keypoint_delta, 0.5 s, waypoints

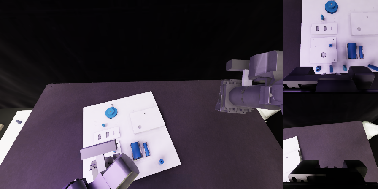R 280 396 216, 7 82 57, 99 -1 -11, 21. L -102 501 2, -9 91 42, 97 -2 25, 34. Camera 565, -2 81 58, 100 3 0

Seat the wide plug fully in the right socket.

R500500500504500500495500501 L501505499498501502490498498
